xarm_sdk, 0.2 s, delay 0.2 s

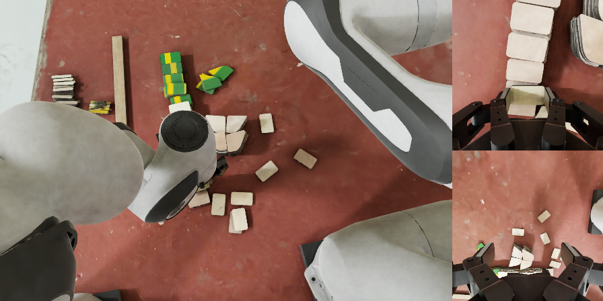R 323 -270 316, -3 0 -100, -100 -1 3, 85. L 240 -12 39, 1 0 -100, 15 -99 0, 44. Camera 6 -21 966, 30 -7 -95, -23 -97 0
right.set_servo_cartesian([323.0, -270.4, 316.3, 178.3, -0.2, -89.5])
right.set_gripper_position(849)
left.set_servo_cartesian([239.5, -11.7, 39.2, -179.8, -0.5, 8.6])
left.set_gripper_position(438)

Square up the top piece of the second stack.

left.set_servo_cartesian([241.7, -5.6, 42.0, -179.8, -0.3, 0.0])
left.set_gripper_position(38)
